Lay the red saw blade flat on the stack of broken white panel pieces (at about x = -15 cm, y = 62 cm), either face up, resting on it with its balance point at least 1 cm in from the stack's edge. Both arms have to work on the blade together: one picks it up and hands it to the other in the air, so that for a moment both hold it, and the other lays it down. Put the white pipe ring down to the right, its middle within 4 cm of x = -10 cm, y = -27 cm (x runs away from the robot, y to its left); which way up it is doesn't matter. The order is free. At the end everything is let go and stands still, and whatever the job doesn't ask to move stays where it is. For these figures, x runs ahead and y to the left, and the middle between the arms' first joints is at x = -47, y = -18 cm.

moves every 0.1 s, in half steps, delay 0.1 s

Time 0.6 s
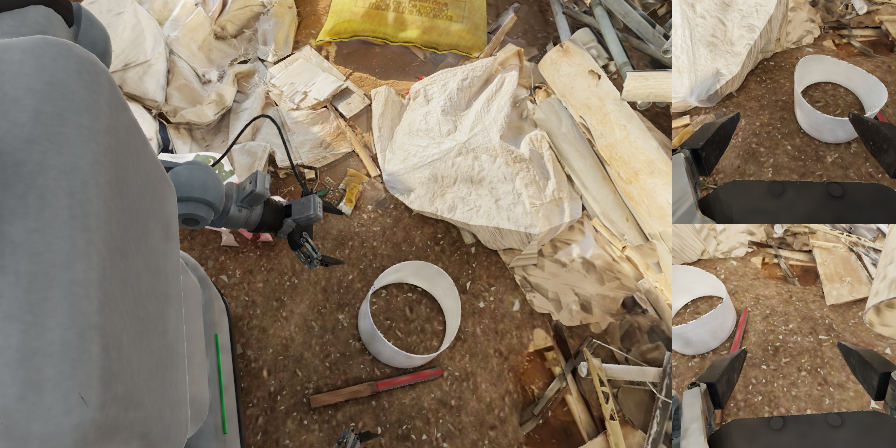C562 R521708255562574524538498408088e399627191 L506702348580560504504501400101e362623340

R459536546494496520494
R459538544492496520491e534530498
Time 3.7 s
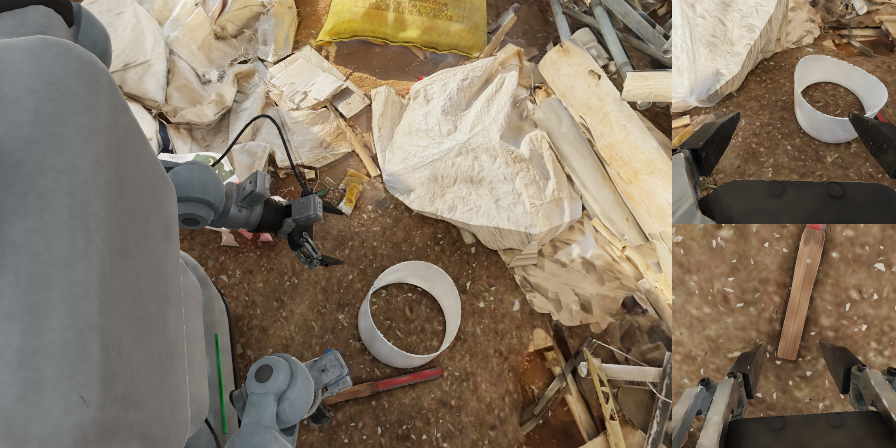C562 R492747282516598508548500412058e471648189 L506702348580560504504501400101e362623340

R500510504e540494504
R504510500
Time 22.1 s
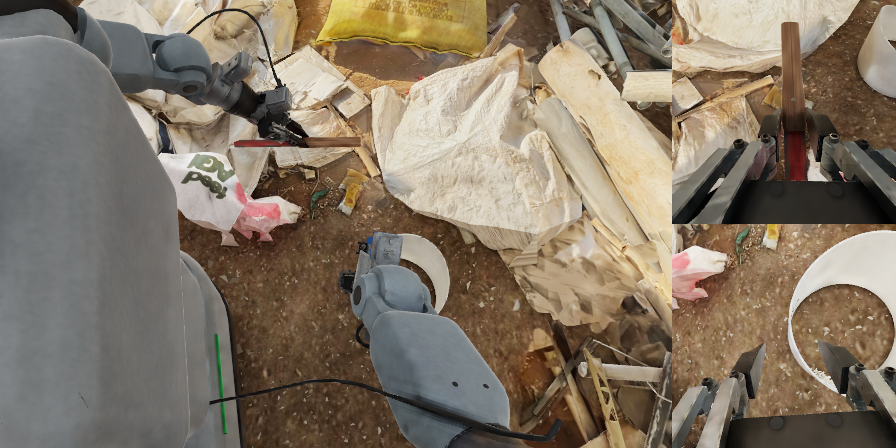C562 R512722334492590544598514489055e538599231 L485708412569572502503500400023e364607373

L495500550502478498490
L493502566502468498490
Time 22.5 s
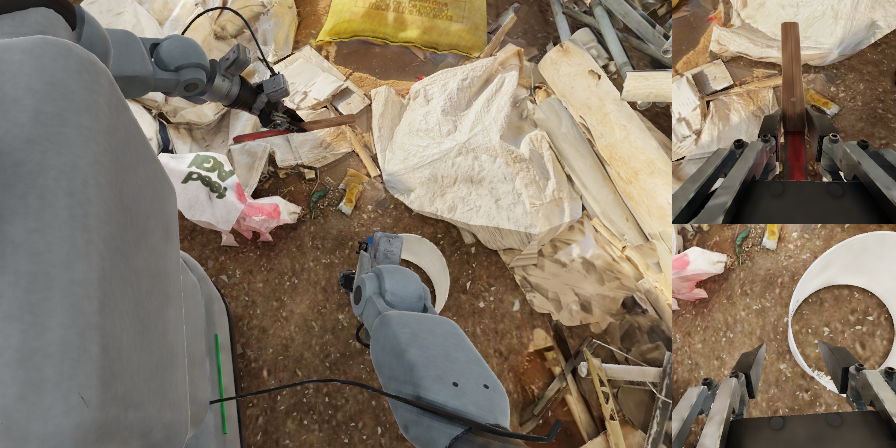C562 R512722335492590544598514489055e538600231 L483709422568572515521500402023e364612368

L493504568500468498490
L493504550500476498490
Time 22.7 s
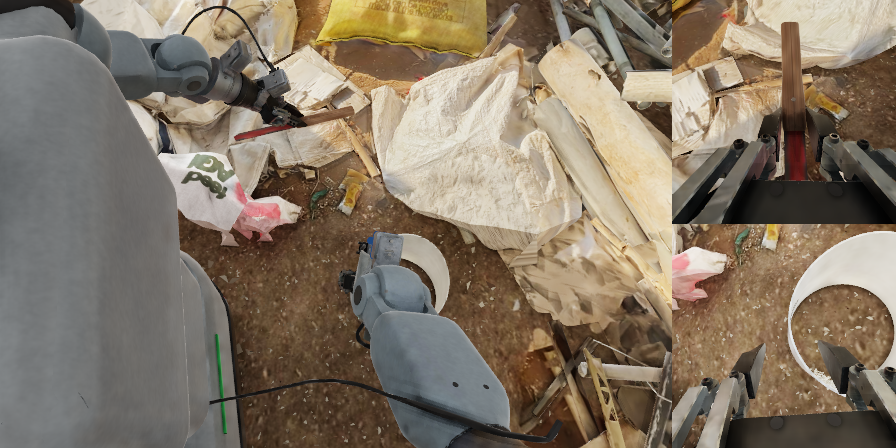C562 R512722335492590544598514489055e538600231 L482709429566572523533500405023e365615366

L495504552502476498490
L493510566500468500490
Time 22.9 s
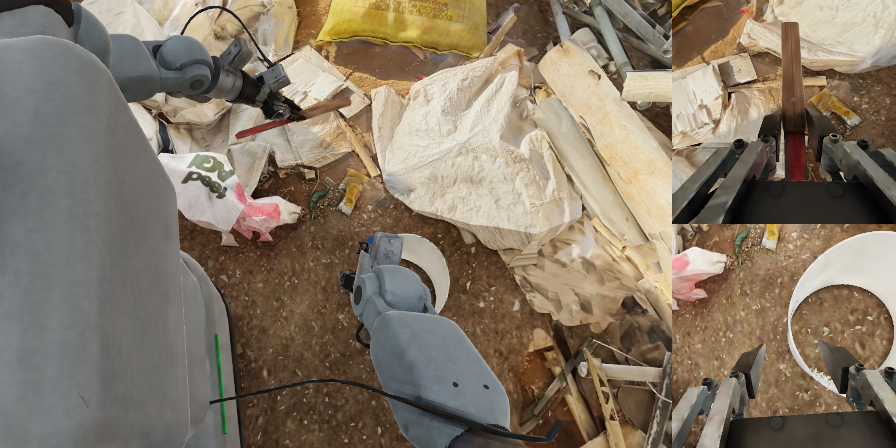C562 R512722335492590544598514489055e538600231 L482710433564572528539500408023e367619364

L495508550500476500490
L499506552500476498490
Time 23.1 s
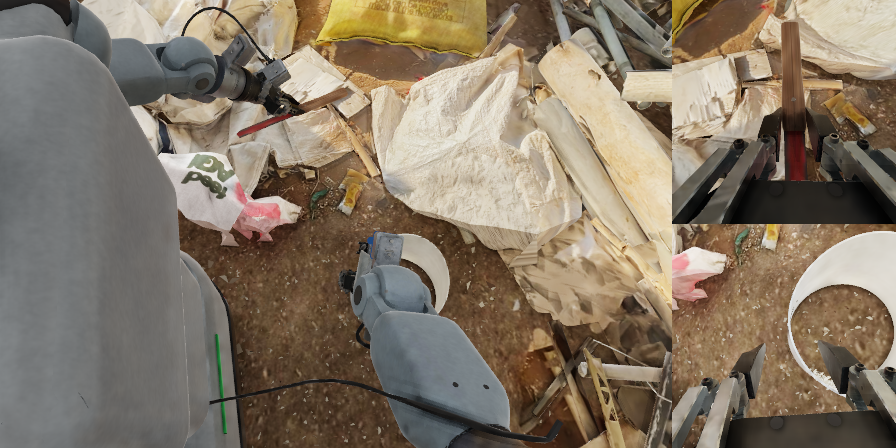C562 R512722335492590544598514489055e538600231 L481711437561572532546500411023e368621363

Re498508494 L493512566500468498490
Re498508494 L495510554500476498490
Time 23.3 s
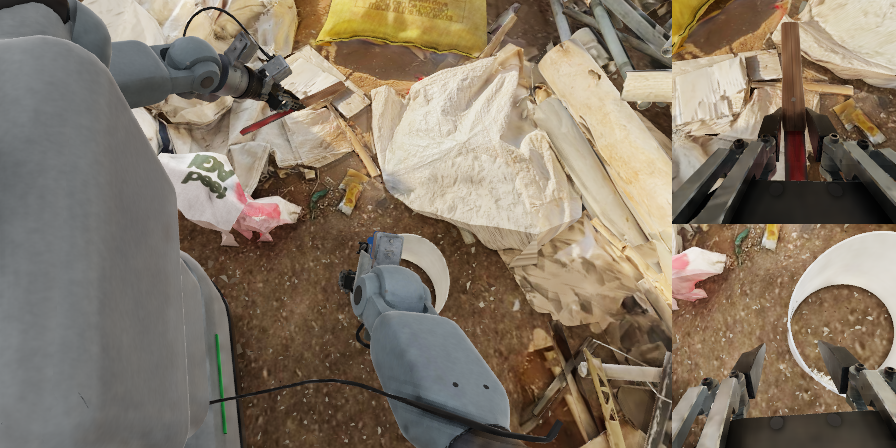C562 R513722335493590544598514489055e538600231 L480712442558572538554500416023e370624362

L497512552500476498490e524522508
L493518566500468500490e534528510
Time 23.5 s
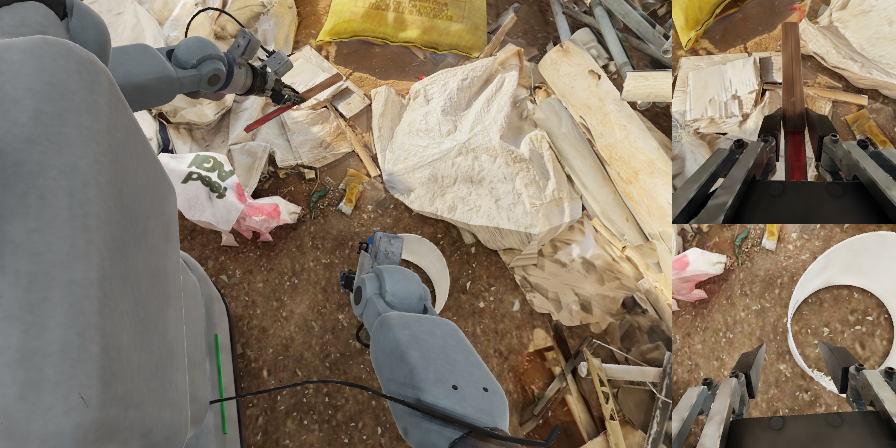C562 R513722335492589544598514489055e538600230 L480713449554572544563500423023e374629362

L499514550500476500490
L501514550500476498490
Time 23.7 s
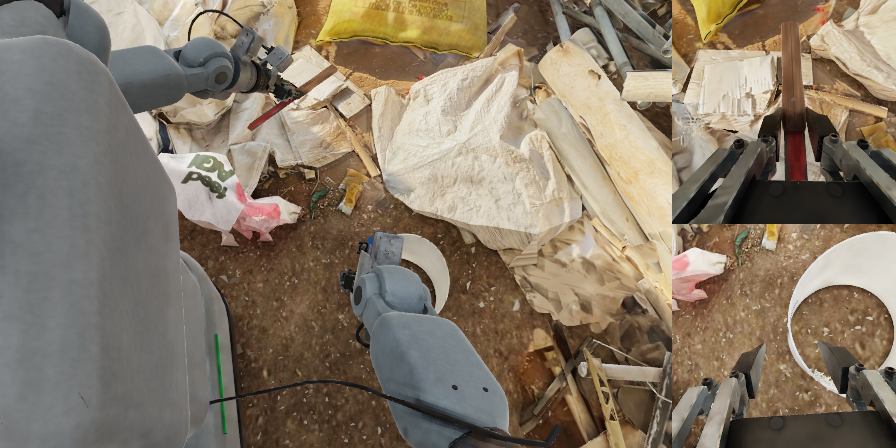C562 R512722335492589544598514489055e538600230 L480714455550572549570500429023e377631363

L495522562500470500490
L497518552500476500490e536520516
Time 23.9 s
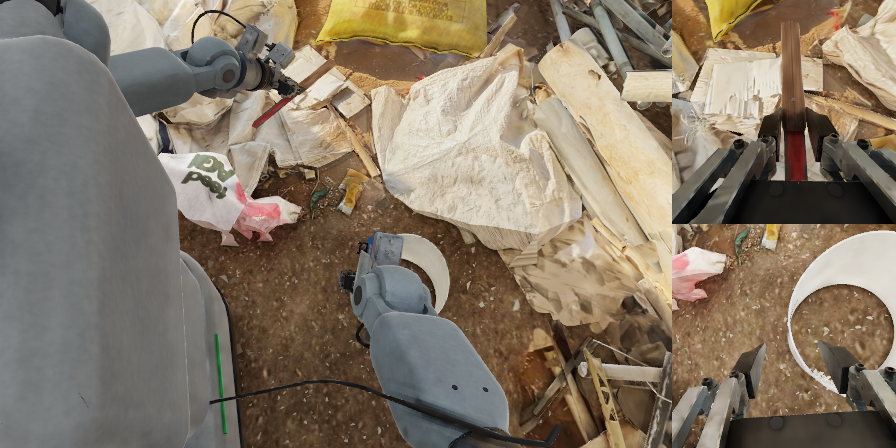C562 R513722335492590544598514489055e538600230 L479717461544572554577501436023e381634363

L501518552500476498490e536516522
L495524564500470500490
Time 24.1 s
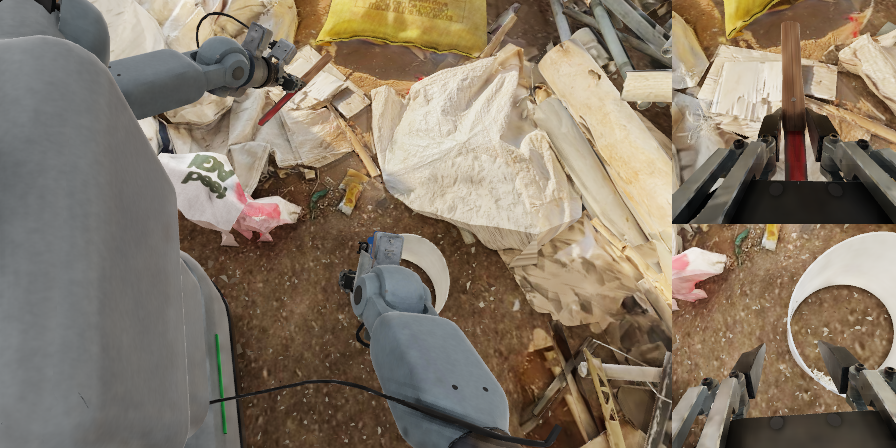C562 R513721335493590544598514489055e538600230 L479718465540572557582501442023e385637365

L499520550500476500490
L501518544500480498490
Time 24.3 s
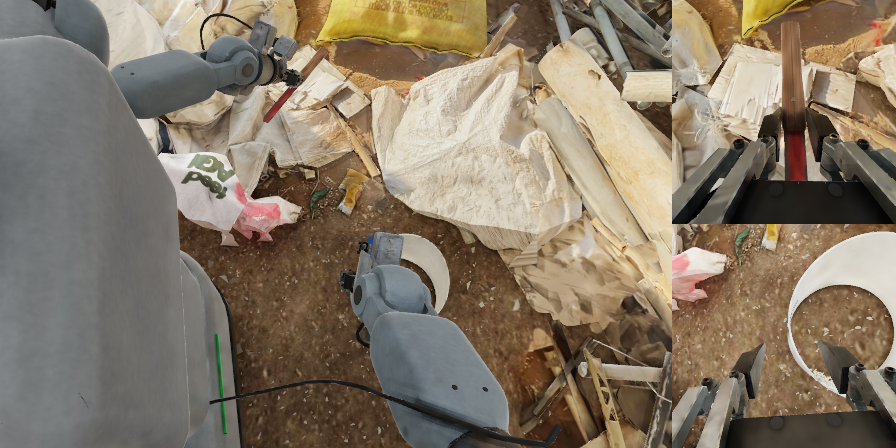C562 R512722335492590544598514489055e538601230 L479719471535571561587501450023e390639366

L495522542498478500490e538514518
L498518540498480500490e538510522
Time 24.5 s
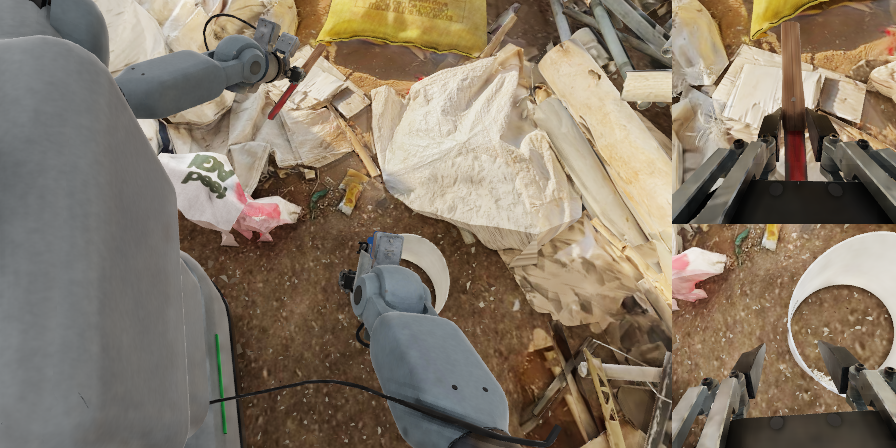C562 R513722335492590544598514489055e538601230 L478721474531572562589500455023e393641367

L500510536500486500490
L500508520500490500490
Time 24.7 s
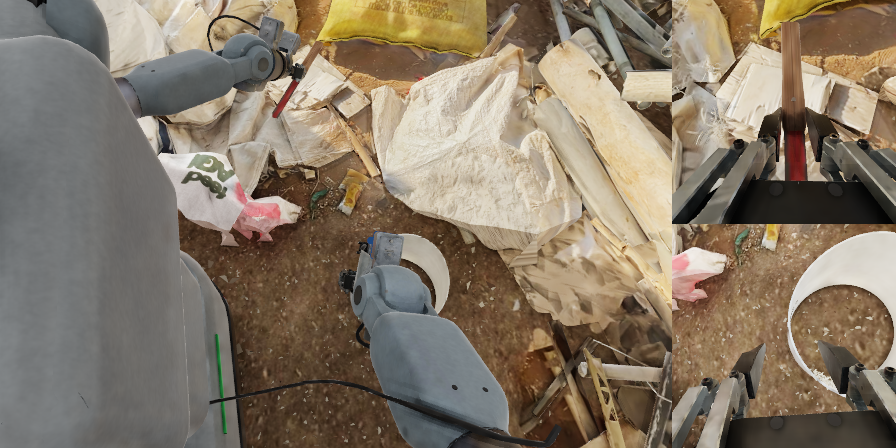C562 R513722335492590544598514489055e538601230 L478722478527572564592500460023e396642369

L500508516500492500490
L500508516500492498490e514498514
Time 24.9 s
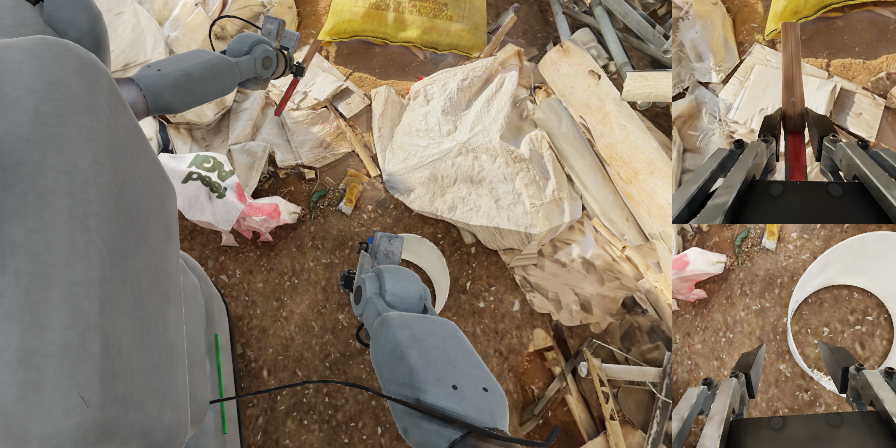C562 R513722335492590544598514489055e538601230 L478723480525572565593500463023e398643370

L498508518500490500490e512498516
L498506518500492502490
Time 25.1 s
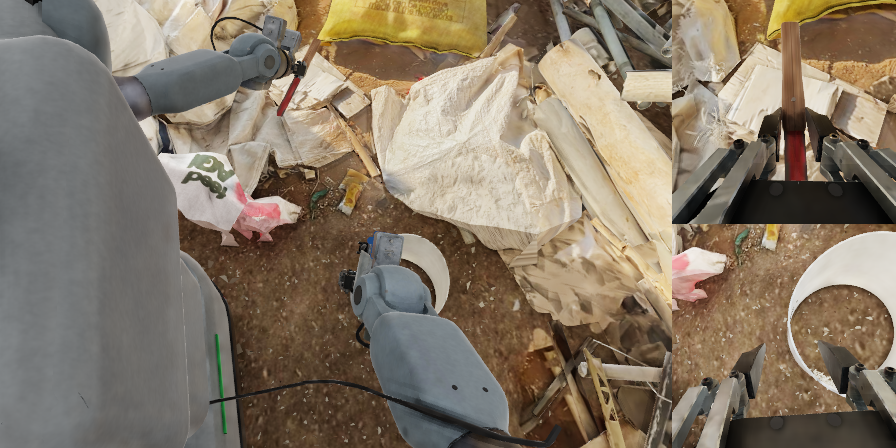C562 R513722335492590544598514489055e538601230 L478724481524572565594500466023e399643371

L502504516500494500490
L500504516500492498490
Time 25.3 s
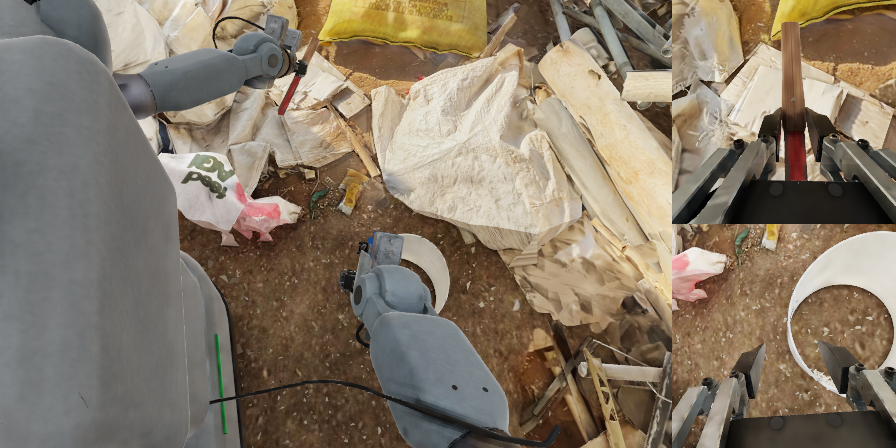C562 R513722335492590544598514489055e538601230 L478724482522572566595500468023e401643372

L500504514500492498490
L500504508
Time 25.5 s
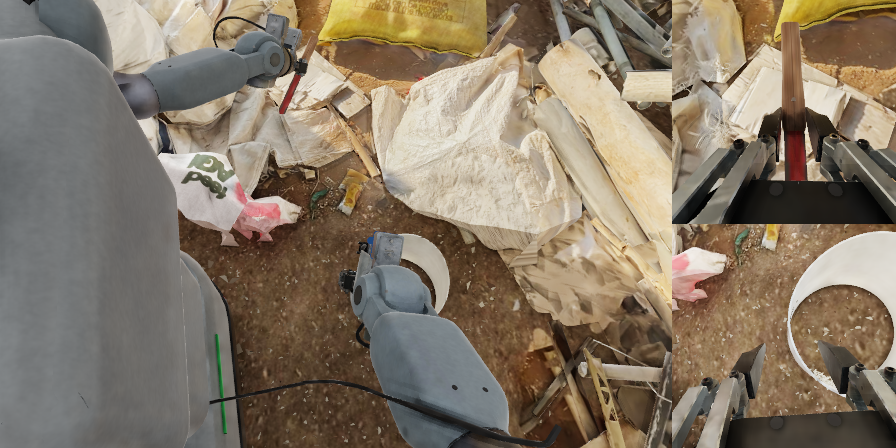C562 R513722335492590544598514489055e538601230 L478725484520572567596500471023e403643373

L498504504
hold
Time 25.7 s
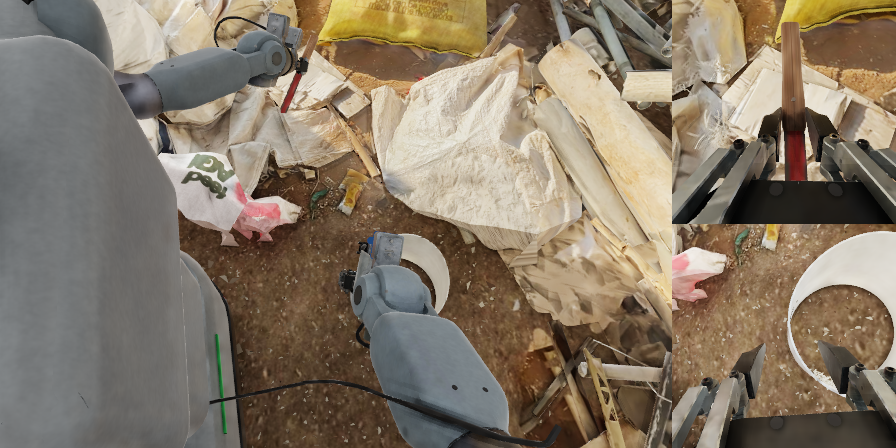C562 R513722335492590544598514489055e538601230 L478725485520572567596500471023e403643373

hold
hold
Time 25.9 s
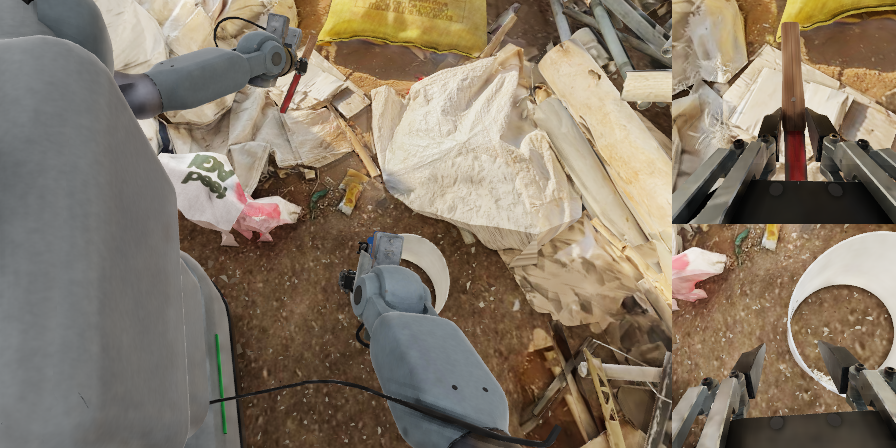C562 R513722335492590544598514489055e538601230 L478725485520572567596500472023e404643373

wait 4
L506526512
L510552522
L502544516
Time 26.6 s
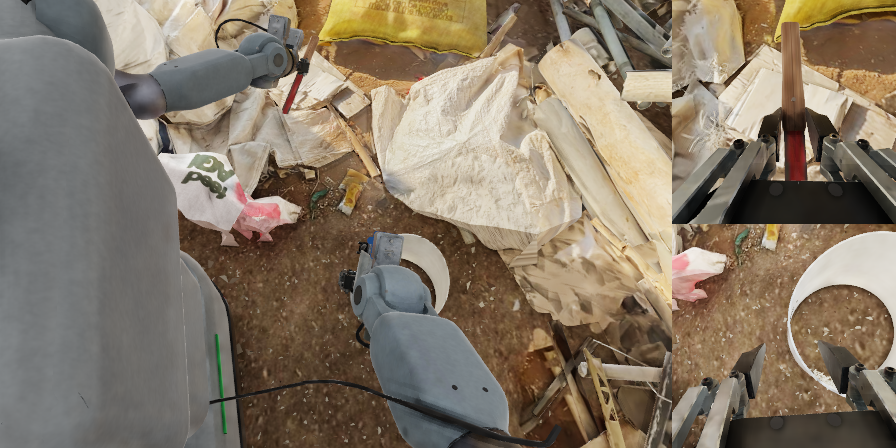C562 R513722335492590544598514489055e538601230 L480730487521571567596499471023e407644374

L498538514
L502536518
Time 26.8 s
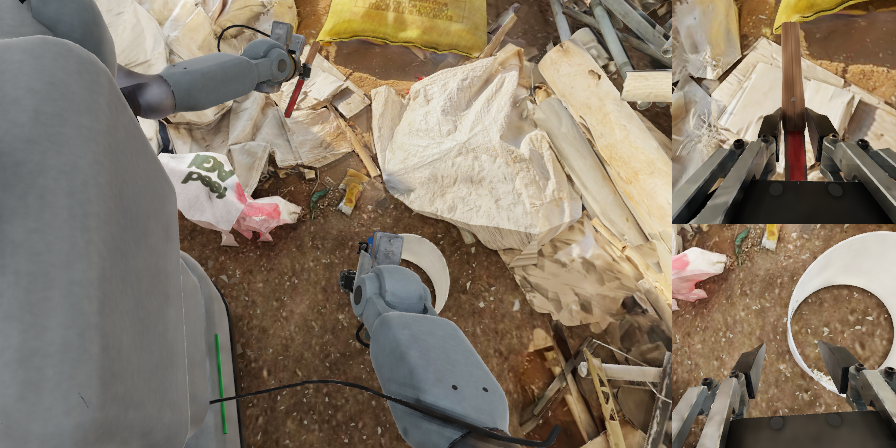C562 R513722335492590544598514489055e538601230 L480733488520572567596499472023e410644375

L504538516
L498534512
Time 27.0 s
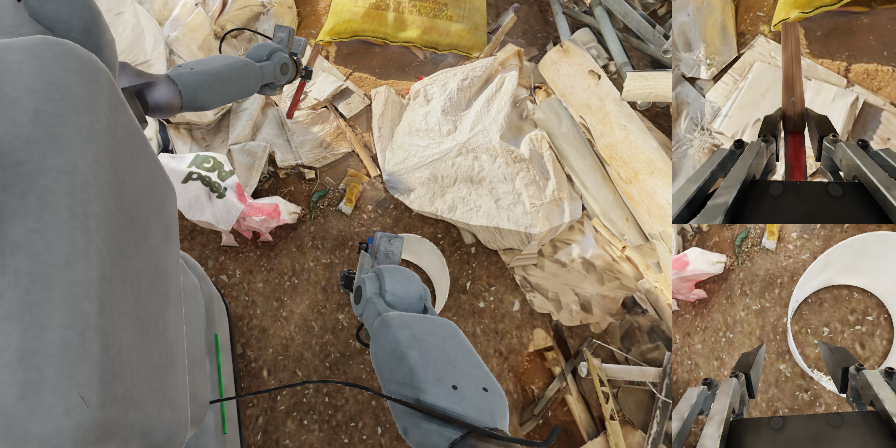C562 R513722335492590544598514489055e538601230 L480737489520572567596499472023e413644376

L498524510
L498518508
